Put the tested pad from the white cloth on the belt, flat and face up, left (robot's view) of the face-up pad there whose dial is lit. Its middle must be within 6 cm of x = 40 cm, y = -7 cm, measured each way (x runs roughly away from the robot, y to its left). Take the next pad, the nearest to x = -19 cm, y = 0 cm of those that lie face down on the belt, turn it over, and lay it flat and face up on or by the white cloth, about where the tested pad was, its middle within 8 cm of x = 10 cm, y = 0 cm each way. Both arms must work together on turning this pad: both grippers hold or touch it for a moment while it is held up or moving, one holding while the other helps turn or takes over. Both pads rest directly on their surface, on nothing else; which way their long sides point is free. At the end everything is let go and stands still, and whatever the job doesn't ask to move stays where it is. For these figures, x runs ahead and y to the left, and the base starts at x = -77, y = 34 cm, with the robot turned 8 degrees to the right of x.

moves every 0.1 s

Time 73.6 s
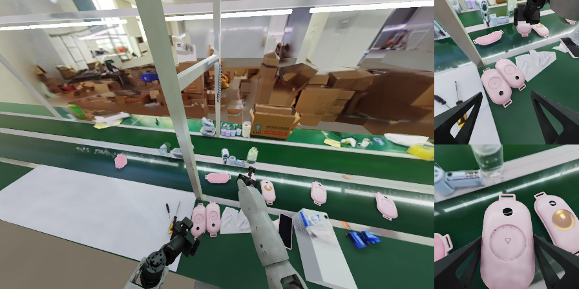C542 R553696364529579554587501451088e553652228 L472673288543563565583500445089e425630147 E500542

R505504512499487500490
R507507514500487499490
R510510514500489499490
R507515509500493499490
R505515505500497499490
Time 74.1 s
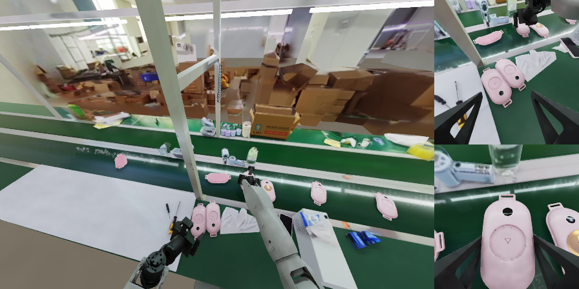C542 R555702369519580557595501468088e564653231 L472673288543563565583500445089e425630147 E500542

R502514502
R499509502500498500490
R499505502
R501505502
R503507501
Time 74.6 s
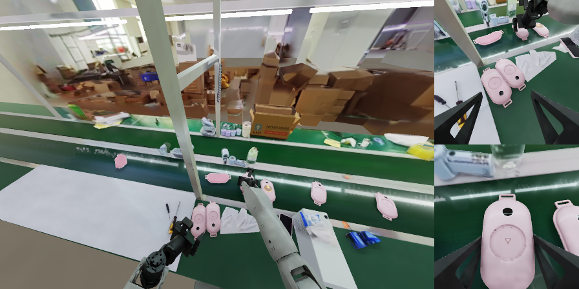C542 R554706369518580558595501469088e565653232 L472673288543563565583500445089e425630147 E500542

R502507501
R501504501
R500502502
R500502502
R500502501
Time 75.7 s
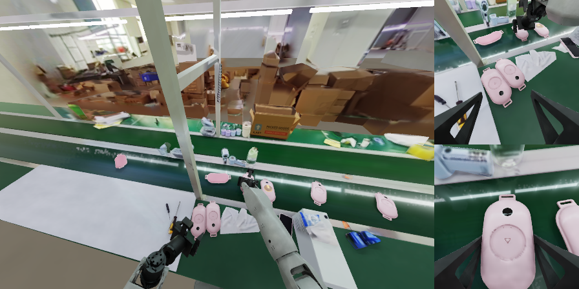C542 R554708370518579558595501469089e565653232 L472673288543563565583500445089e425630147 E500542

hold
R500496500
R500492500
R498483500
R497475500
R492470502500497500500
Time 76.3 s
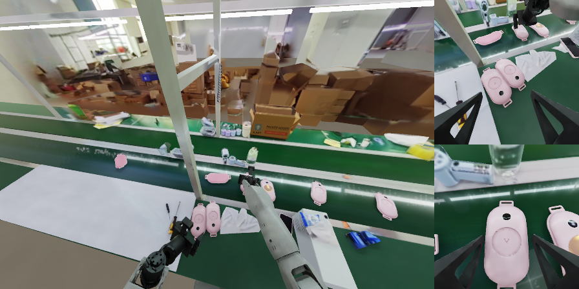C542 R555701370519579559595500470089e566653232 L472673288543563565583500445089e425630147 E500542

R485470504499493500500
R480477505499488498467
R481482507499485497467
R488490507499483496479
R496496507499483495500e545494516
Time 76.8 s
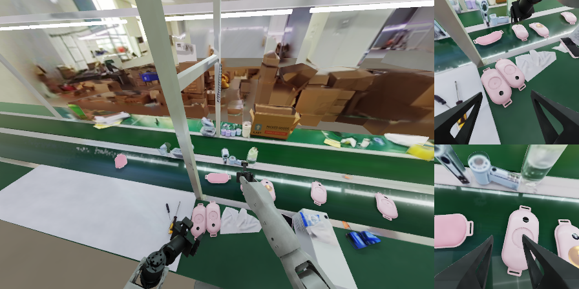C542 R544693371507580560600496494054e572652236 L472673288543563565583500445089e425630147 E500542

R499500506499482494500e551491519
R498501506499481494500
R501499508499482494500
R499498508499482494500
R497498508499482495500e546478530
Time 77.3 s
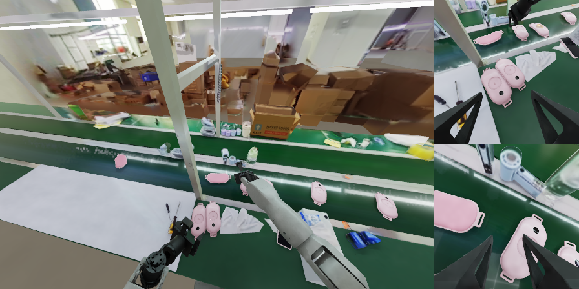C542 R539694373494581558596490524055e591648244 L472673288543563565583500445089e425630147 E500542

R497497508499482495500e545474533
R499496510499481495500
R503493514501482494500
R500493514501483494500
R494496510500482495500
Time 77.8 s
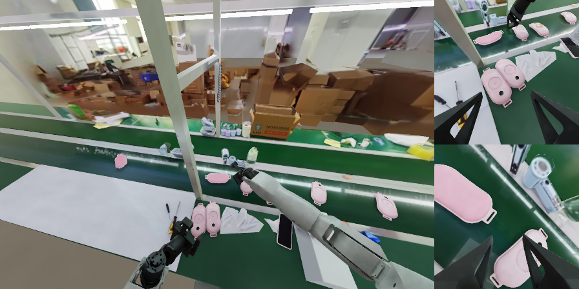C542 R534696374481584550579483558055e608634260 L472673288543563565583500445089e425630147 E500542

R493496509499482495500e520468534
R493494510500482495500e517466535
R495493513500481495500e513466535
R496492515500481495500
R494492515500481495500
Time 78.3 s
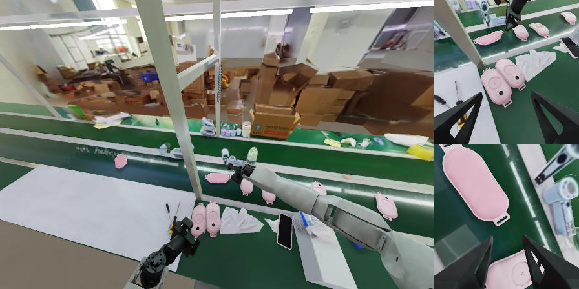C542 R529697375472588539554481582055e613621274 L472673288543563565583500445089e425630147 E500542

R491492513501481496500
R489494511500482496500
R489495509500482496500
R486495509500483496500
R486494508500485497500
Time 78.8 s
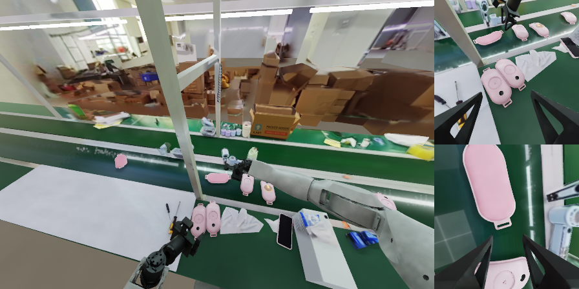C542 R526697377468590528525479595055e611611285 L472673288543563565583500445089e425630147 E500542

R487495507500488498500
R489497505500489498500
R490499504499488498500
R490499503499490498500
R491496504500493499500
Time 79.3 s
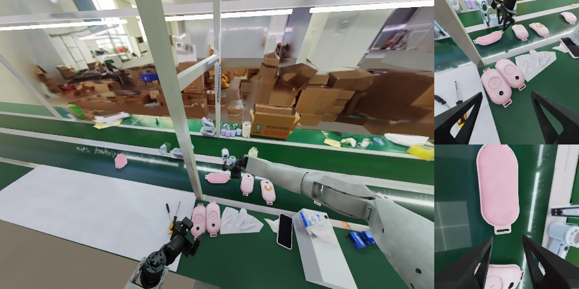C542 R523697379467592521506480598055e606607290 L472673288543563565583500445089e425630147 E500542

R491497502500494499500
R494498501500497500500
R496499501
R496500499
R497500499
R497500499
R497500499
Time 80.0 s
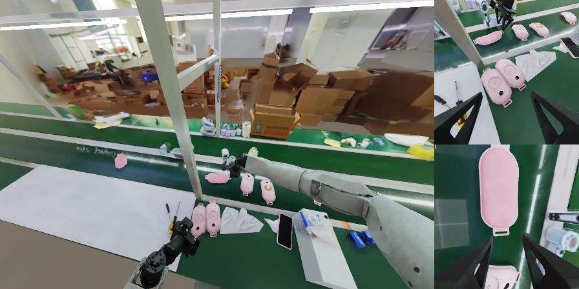C542 R522697380467592520502480598055e605606292 L472673288543563565583500445089e425630147 E500542

R497500499
R498500499
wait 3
R500504499
R499508497
R498516496
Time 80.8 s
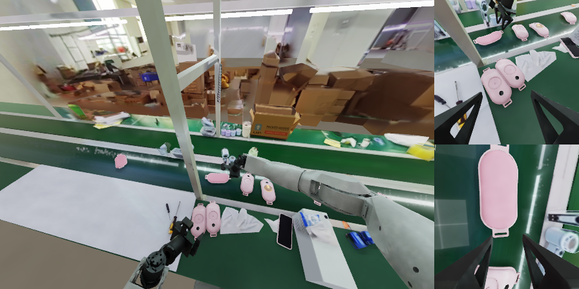C542 R521697380466592520502479598055e604607292 L472673288543563565583500445089e425630147 E500542

R498523494500501500500
R499525494
R499523494
R499515497
R499509499
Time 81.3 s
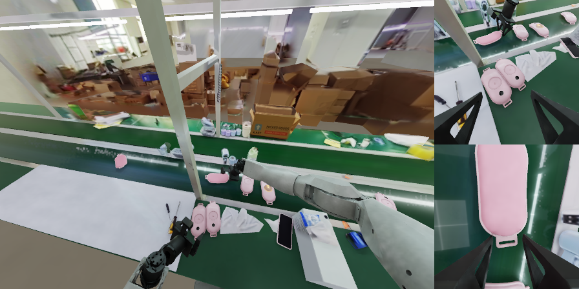C542 R521706378467592520503480598055e601610290 L472673288543563565583500445089e425630147 E500542

R500504499500500500465
R501502500500500500465
R501502499500500500478
R501502499500500500483
R501502499500500500483
R501501499500500500483
R501498499
R501494499
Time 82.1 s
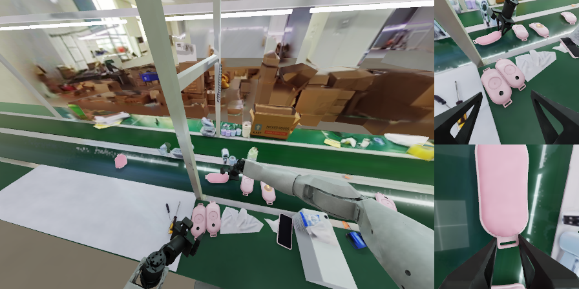C542 R520706378466592520503479598038e601610290 L472673288543563565583500445089e425630147 E500542

R499481499
R501468501
R501467503
R502468509
R501480507
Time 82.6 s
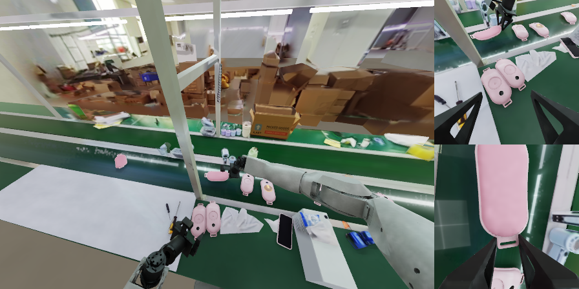C542 R520696377467592520503480598038e605607291 L472673288543563565583500445089e425630147 E500542

R501491503
R500497501
hold
R500498501
R500498501
R500498501
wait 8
R500499497499501501490
R500498494498502502490
R502496488496505505490
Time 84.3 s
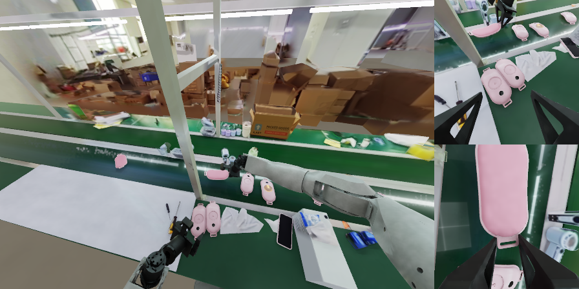C542 R520693377464591520506481598038e608606290 L472673288543563565583500445089e425630147 E500542

R504496481493508507490
R506496474491510509490
R508499469490512510490
R507499467489512511490
R507498467489512511490
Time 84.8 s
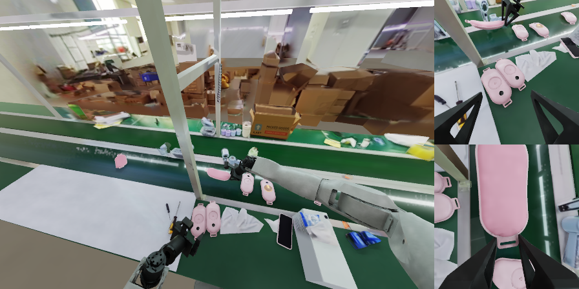C542 R521687366451586514526500596038e618610282 L472673288543563565583500445089e425630147 E500542

R507497468489512511490
R506497467489511511490
R506498466489511511490
R506498466489512511490
R505497466489512511490 L502500500499500498500
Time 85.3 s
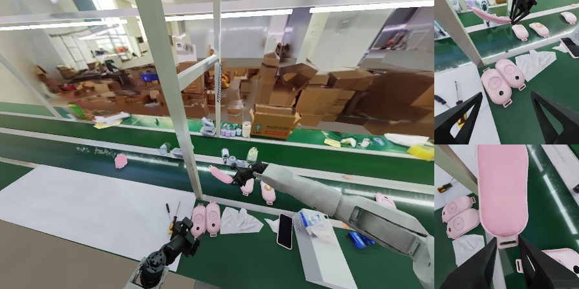C542 R523682353437577511544523587038e628616268 L472673288543562565583500445089e425630147 E500542

R505498465488511511490 L504499500498500497500
R505498465488511511490 L508497501495499495500
R505497466489511511490 L511497501493498493500
R504497465489511511490 L517492503491498489500
R504497465489511511490 L521490503489497487500
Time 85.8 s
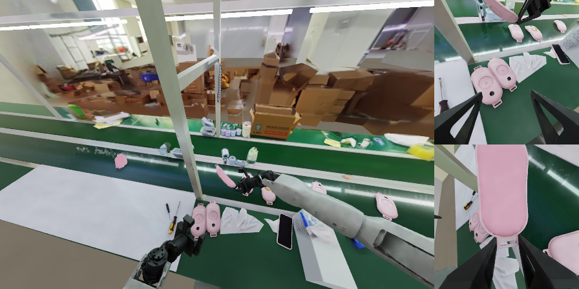C542 R525677341426567512553545572038e635621254 L477672287549564559583486447089e428632149 E500542

R504497465489512512490e518501467 L522489504488496486500
R503497465489512512490e519498468 L523488505488496485500
R506496466489511511490 L523489504488496485500e521515513
R506492470490511511490 L523490504488496486500e519513513
R504494467489511512490 L521491503488497487500
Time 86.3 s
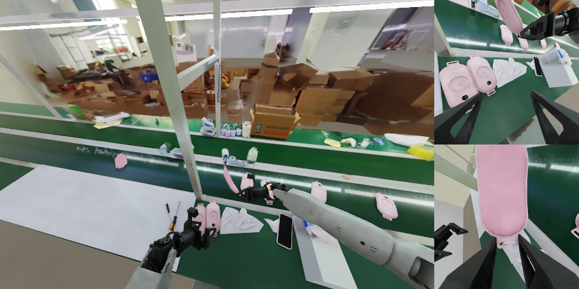C542 R528671327417552519554570547038e644621237 L489666288562561549578451461089e437639155 E500542

R503496465488511512490 L522491504488497486500
R503496465489511511490 L524492501486498485500e453498527
R504495466489511511490 L520494503485497486500e464500527
R504494466489512512490 L522492503485497485500e479503524
R504495467489512511490 L525491502485497484500e492506520
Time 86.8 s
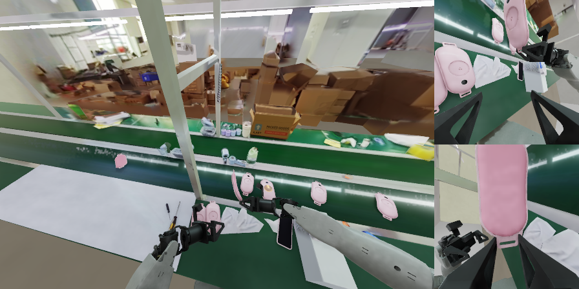C542 R530667313412538529545587522038e651619222 L500662289575554539564427478089e427640164 E500542

R504495466489511511490 L524491503486497484500
R503494466489511511490 L522492504487497486500
R504493467489511512490 L523492503487497486500e512509510
R504493466489511512490e507491466 L523491503488497485500e506506511
R504493467489511511490e506491465 L520493504488497487500
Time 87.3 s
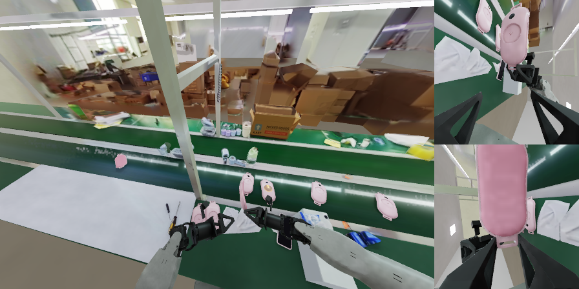C542 R532662301413528541530596498038e656614208 L512657289586541532543410501089e431644169 E500542

R503493466489513512490 L520494504487496488500
R502493464489512512490 L523493503490497488500e497503512
R502496467490509510490 L523495502493498491500e482499515
R502496476493507508490 L514502501495499496500
R501499486496503504490e498499482 L501503505
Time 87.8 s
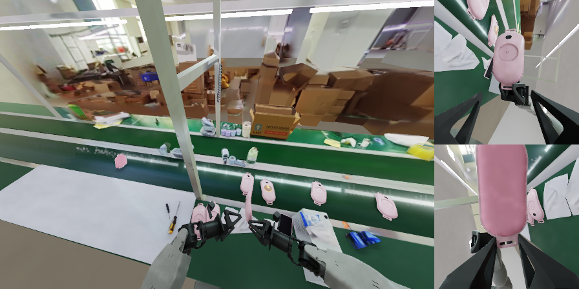C542 R534659288417522552512597479038e658609196 L521655290590532531529405515089e430645173 E500542

R501496490497503504490e496501482 L506501501499499498500e478496513
R500497489497504504490 L510500499498500498500e472495517
R497497485496504505490 L507503499498501499500e474495518
R498499486496502504490 L501503506
R499498490498502504490e494502483 L503502503500500500500
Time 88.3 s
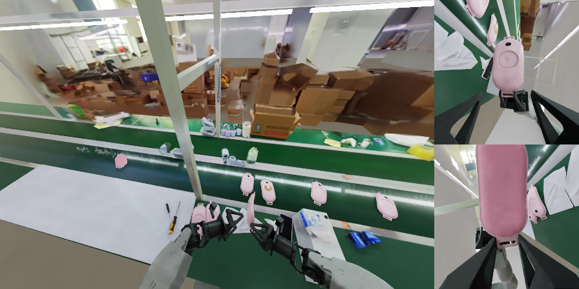C542 R535657285419520556506596474038e658608190 L524656290590531531526405518089e423644178 E500542

R500497492499502503490e493504481 L508501499e491499509
R498498490498503503490 L508502499e489498510
R495500488497502503490 L504503501
R498500494 L498502504
R499500497e496503493 L499501502
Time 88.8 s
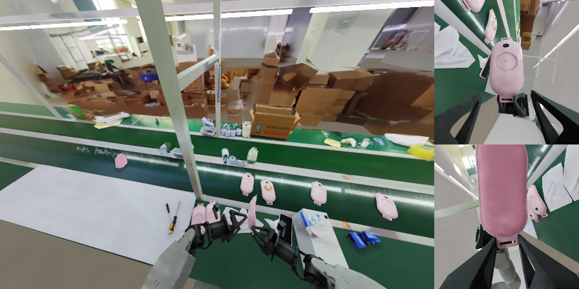C542 R535657283421519558502596471038e657609185 L528656289591530530525405518089e421644180 E500542

Re496503494
R498499498
R497501495
R499500498
hold
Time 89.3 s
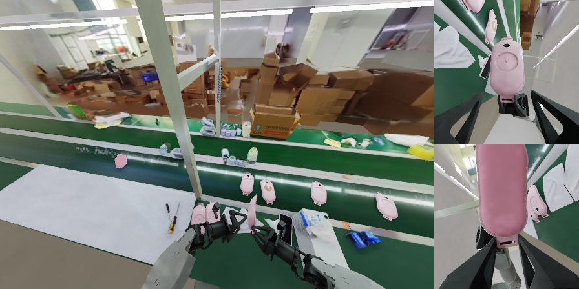C542 R535657283421519558502596471038e656609184 L528656289590530530525405518089e422644180 E500542

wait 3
L504501501500499499500
L508502502
L517505503500500498500
L526505503501500497500e513508511
L528506509e515510516
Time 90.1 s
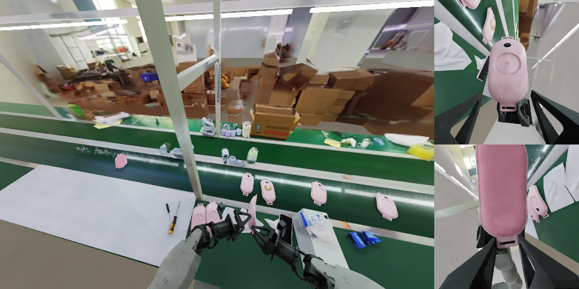C542 R535657283421519558501596472038e656609184 L534658290591527531522404518089e425646183 E500542

L524506515501500498500
L517505524
L513505524
L510504518
L507503514
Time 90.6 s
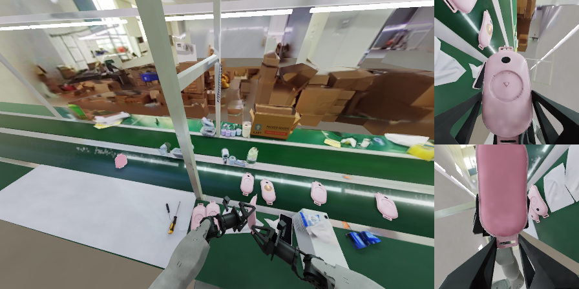C542 R535657283421518558501596472038e656609184 L540661301591525533521404517089e432650191 E500542

L507503511e501502516
L506503509e499501515
L504502508
L502501508
L502500505
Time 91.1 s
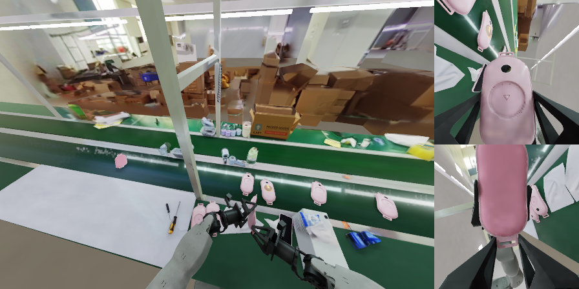C542 R535657283421518558501596472038e656609184 L543662304591526532521404517089e433651196 E500542

L502501505
L503502505
L503501506
L502500503500501500481e497500508
L502499500500501500481e495499506
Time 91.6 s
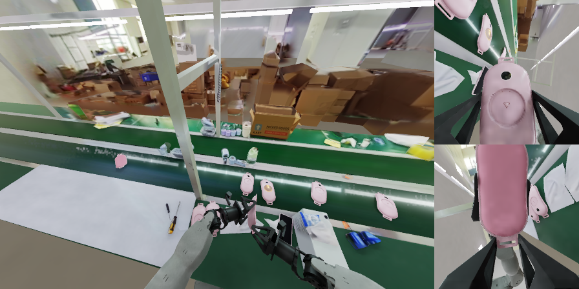C542 R535657283421518559501596472038e656609184 L543663307591526532521404517088e434652199 E500542

L501499499500500500483
L501499498500500500483
L501500498500500500483
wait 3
R500500500500499500523
R499499500500499500523
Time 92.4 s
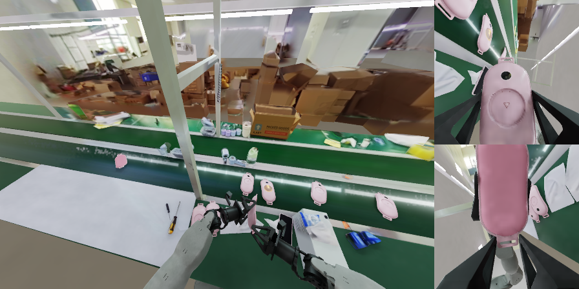C542 R535656283420518558501596472049e656609184 L544663307591526532522404517088e433651200 E500542

R500500500500500500519
R502501501e493505489
R504501499e493503486
R505501495
R512501489 L500501500501501501490
